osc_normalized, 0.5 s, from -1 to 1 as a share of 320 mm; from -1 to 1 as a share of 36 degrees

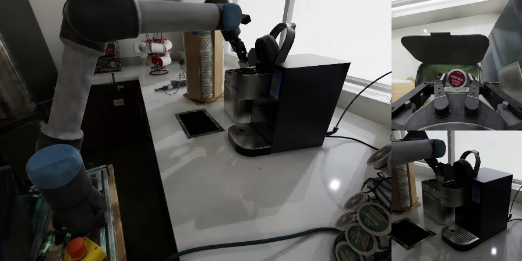R 778 224 305, 49 -7 -87, -28 -96 -8, 47. Camera 180 -524 469, 36 79 -50, 90 -44 -5

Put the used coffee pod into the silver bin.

[-0.001, -0.001, -0.002, 0.000, 0.000, 0.000, 0.13]
